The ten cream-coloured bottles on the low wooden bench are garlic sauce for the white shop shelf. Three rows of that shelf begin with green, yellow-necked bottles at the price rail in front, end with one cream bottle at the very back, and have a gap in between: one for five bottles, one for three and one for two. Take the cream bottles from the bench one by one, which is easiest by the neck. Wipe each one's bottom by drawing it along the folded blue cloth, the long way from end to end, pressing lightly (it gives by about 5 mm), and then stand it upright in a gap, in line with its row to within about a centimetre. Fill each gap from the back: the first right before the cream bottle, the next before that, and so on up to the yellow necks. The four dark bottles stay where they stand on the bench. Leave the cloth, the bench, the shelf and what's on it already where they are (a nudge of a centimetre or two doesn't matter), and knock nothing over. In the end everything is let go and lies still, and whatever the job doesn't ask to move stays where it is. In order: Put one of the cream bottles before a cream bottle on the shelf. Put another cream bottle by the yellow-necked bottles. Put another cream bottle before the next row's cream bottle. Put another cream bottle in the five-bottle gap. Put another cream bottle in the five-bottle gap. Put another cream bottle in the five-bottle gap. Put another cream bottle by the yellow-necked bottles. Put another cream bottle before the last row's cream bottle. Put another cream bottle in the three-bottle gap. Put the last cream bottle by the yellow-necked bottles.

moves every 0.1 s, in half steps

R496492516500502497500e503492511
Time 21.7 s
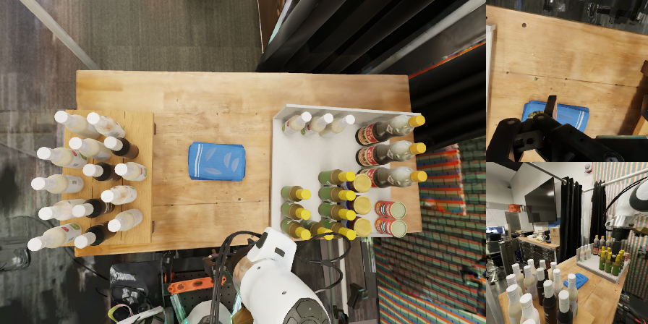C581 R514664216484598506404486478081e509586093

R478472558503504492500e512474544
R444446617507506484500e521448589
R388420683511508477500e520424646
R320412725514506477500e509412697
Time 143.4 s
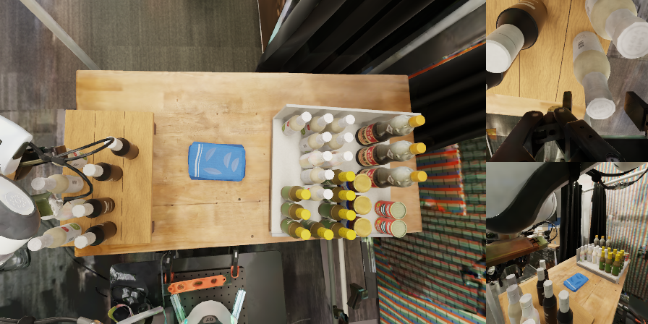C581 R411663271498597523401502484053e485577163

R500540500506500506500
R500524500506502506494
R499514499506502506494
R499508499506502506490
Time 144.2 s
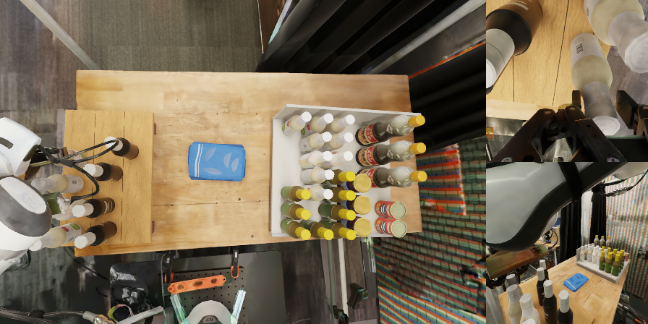C581 R410669272497597525401501483036e485577164

R504498496501502501464
R504494496501502501466
R503494497500500500470
R507480504500500500470
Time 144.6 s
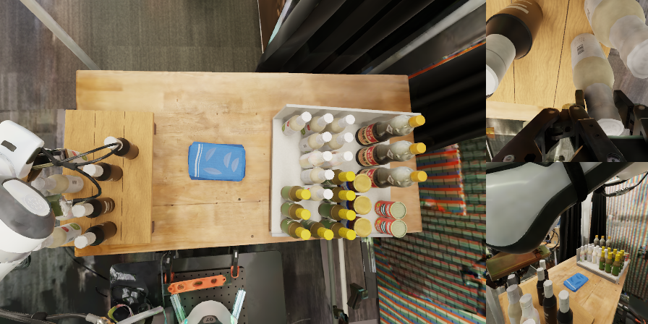C581 R411669271496597525401500484030e486577163

R511468511500500500470
R531456529
R546450544
R562454557497500500490
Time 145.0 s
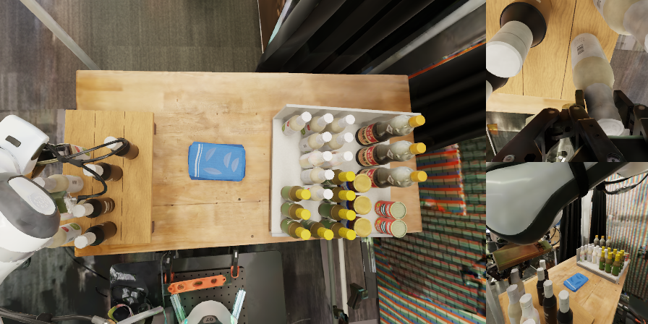C581 R416665275496596528401500486030e487576162

R566458564496502499490
R565468566493502499490
R560474564493502499490
R556482563493502501490
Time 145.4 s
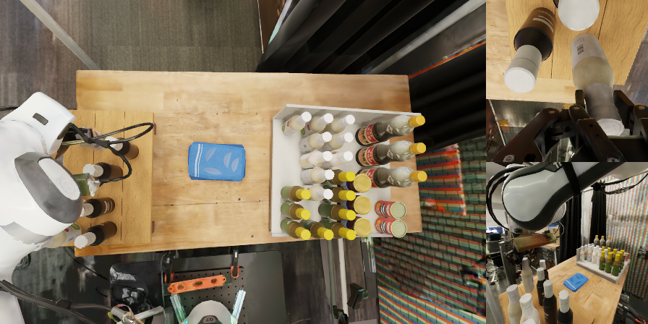C581 R428661284498596529401501489030e489576163

R558490564493502501490
R560496561493504501490
R563500558492504500490
R568502546493502501490
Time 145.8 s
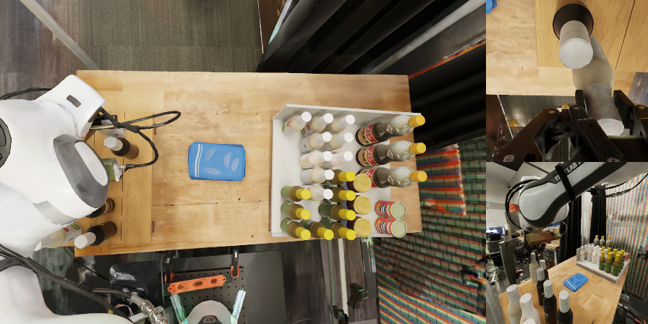C581 R440661291499596528400501493030e491576165

R572502536493502501490
R573504517493502501490
R576506501494502503490
R577508481494502503490
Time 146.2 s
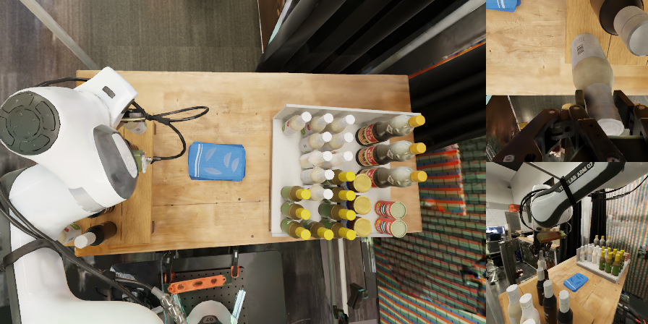C581 R453662294501596527400502497030e493576165

R577508469496502504490
R577508461
R575510457500502506490
R572518454
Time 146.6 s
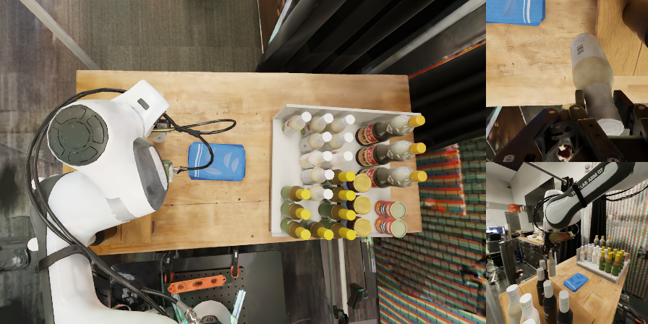C581 R465664290502597525400502500030e497574161

R568526452500502506490
R564536454501502504490
R560544455501502504490
R557550458
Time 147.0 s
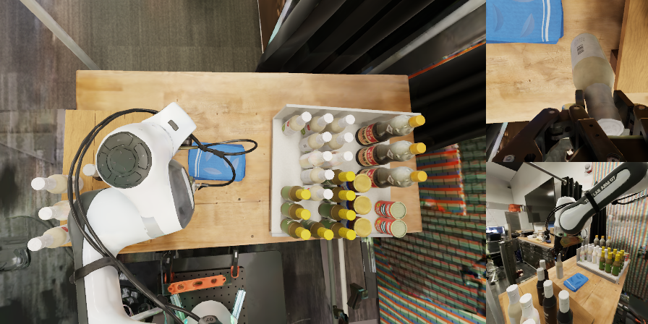C581 R476672283502597525400500505030e501573155

R553552462501500501490
R538536473
R531530480
R526526486
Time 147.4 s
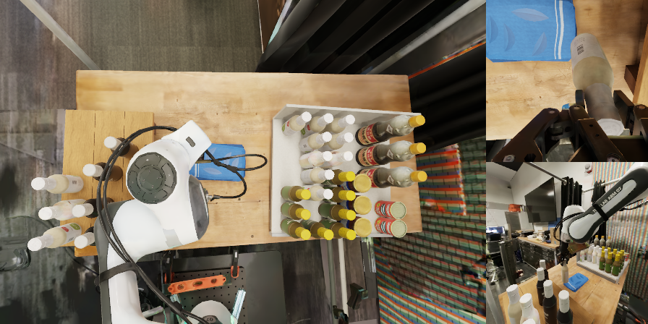C581 R482680277501597524400500506030e503572153

R526524489
R524522493
R521518496
R516514502
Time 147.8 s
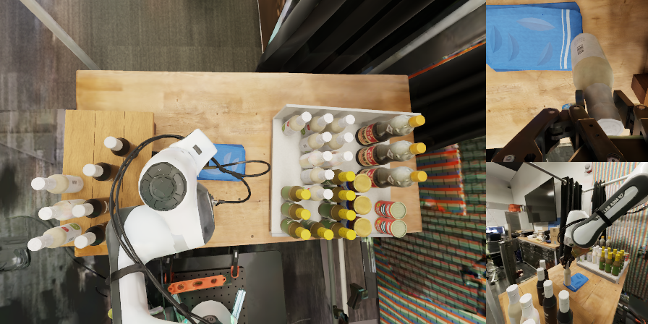C581 R485685274501597524400500506030e503572153

R513510504
R511508506
R511508509
R511510509
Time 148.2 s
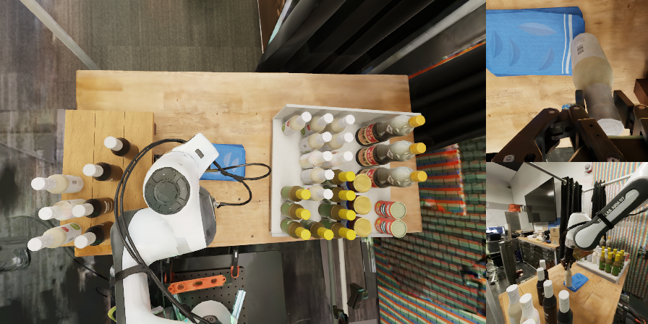C581 R486687273501597525400499506030e503572153

R511508511
R510504513
R510500516
R508496517
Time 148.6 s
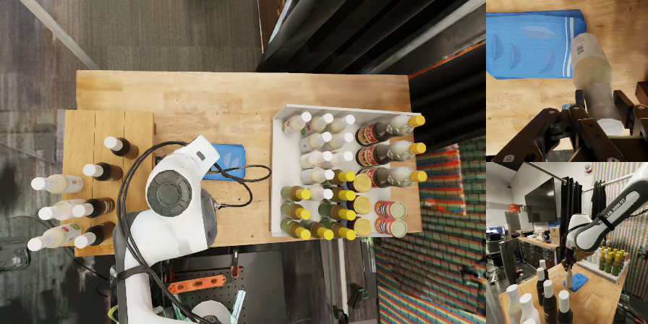C581 R486688272501597525400499506030e503572153

R508496517
R507496518
R507496518
R506496517
R503498514
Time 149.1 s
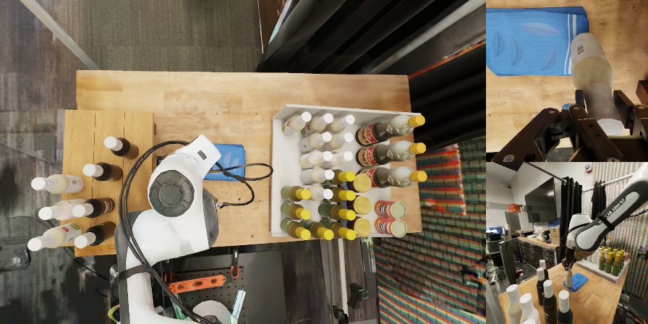C581 R487688273501597526400500505030e504572153

R501498513
R499498510
R499500507
hold
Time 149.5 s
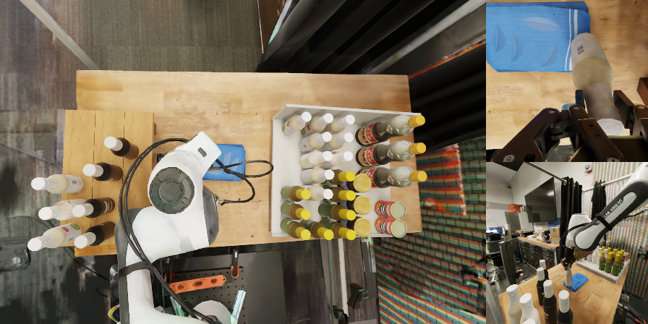C581 R487688275501597526400500504030e503572154

hold
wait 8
R497510497
R497520497
R506528497
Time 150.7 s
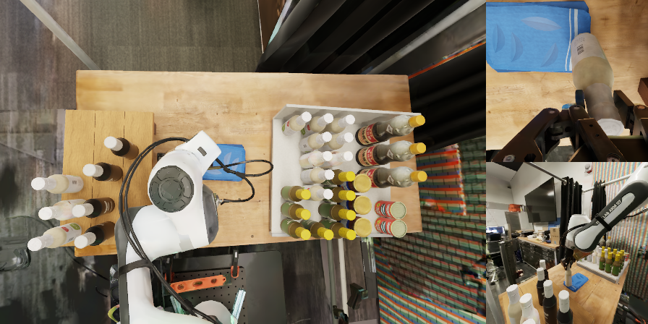C581 R487689275501597525400500504030e503573155

R516532499501502501490
R540526497
R562518498
R583510494
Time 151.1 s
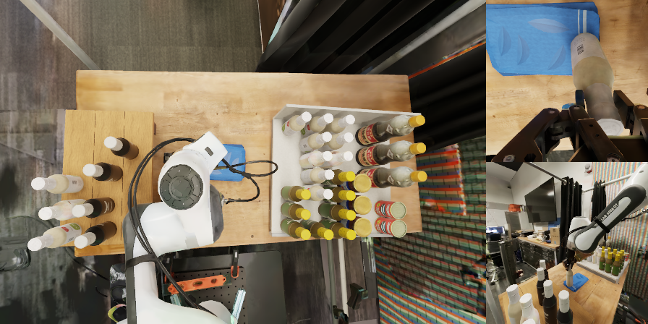C581 R492691275501597525400500505030e503573156

R598510491
R588510486
R588510484
R586510482
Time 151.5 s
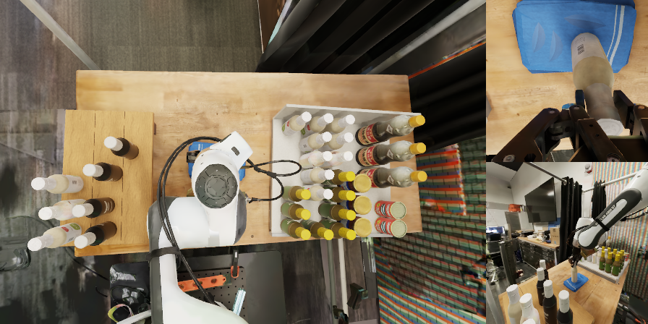C581 R506691276501597525400500506030e505573156

R577510481
R577510481
R577510481
R578510482
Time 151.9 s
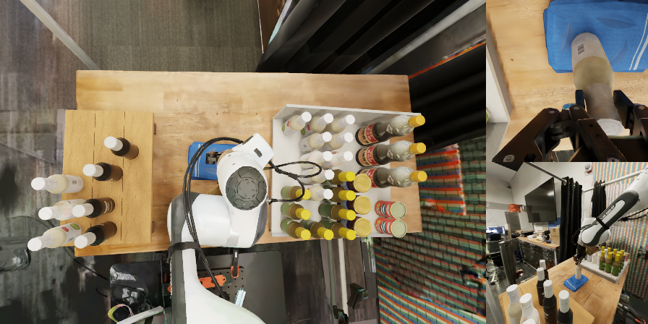C581 R518691275501597526400500506030e507573155

R581510482
R571508484
R561506485
R543484486
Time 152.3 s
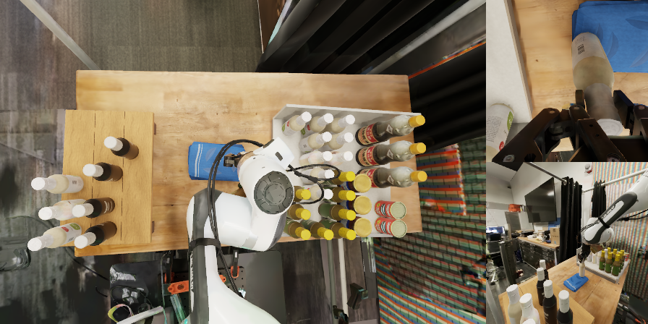C581 R529691273501596526400500506030e509573155

R531462486
R526438480
R526418475
R536394462
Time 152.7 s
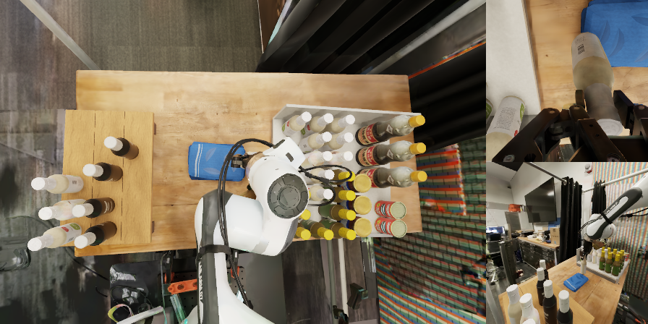C581 R532684273501596527400499505030e510572150

R541378451
R547368442
R549364438
R544380442
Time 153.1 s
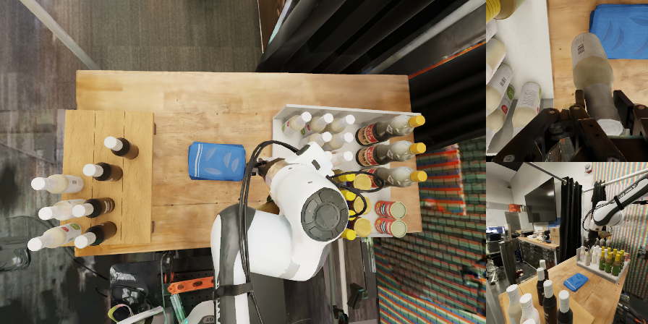C581 R539665267500596527400499504030e513572136

R540396447
R537412452497500497490
R538420456
R541422456
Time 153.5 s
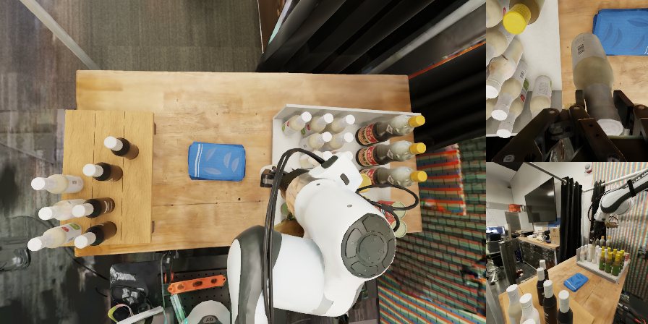C581 R544651260499596528400498505030e515573126

R546422458
R551424455
R555428454
R563436452
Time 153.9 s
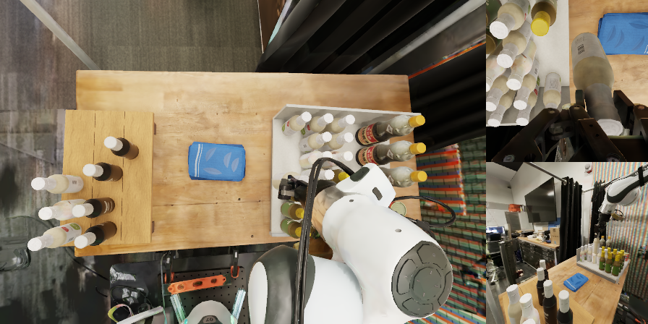C581 R550640255499596528400498505030e515574121

R568444450
R575458448
R581470445
R585484444496498496490
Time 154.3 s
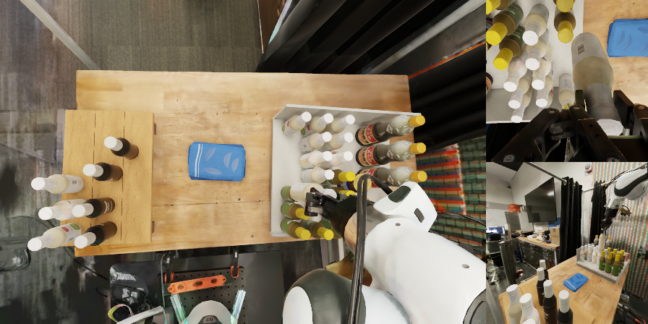C581 R559633249499596528400498505030e516575117

R587494445
R585506444
R584514445
R575530448
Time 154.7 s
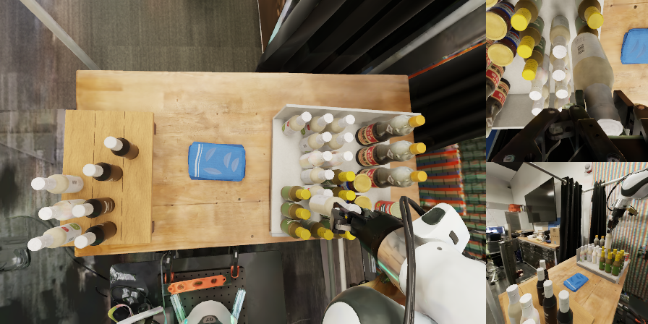C581 R572634240499596528400498504030e517576114

R570544451
R553564462
R537582472
R523596486
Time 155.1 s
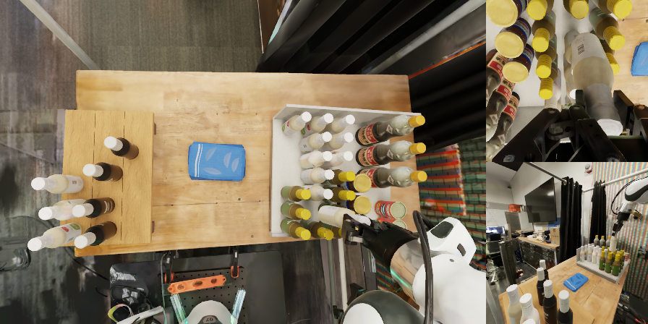C581 R580641234498596526400497504030e518577114

R516604496
R510606501
R507606504
R506606506500498494490
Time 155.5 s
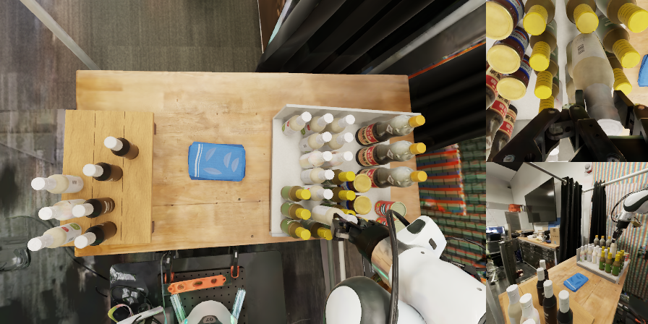C581 R581655233498596526400497504030e519577115

R506606506500498494490
R504606507
R503604509
R500596508
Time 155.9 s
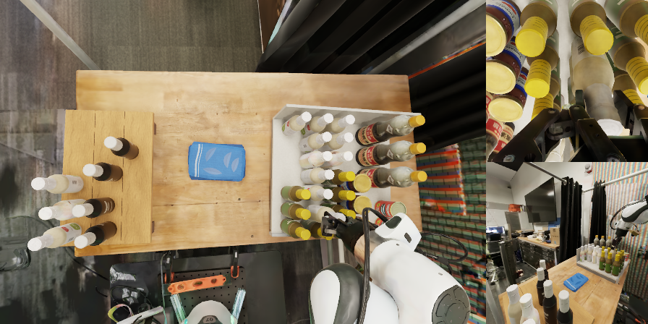C581 R581670233499597526400498504030e520576118

R500586508
R499568510
R499552510
R497534511
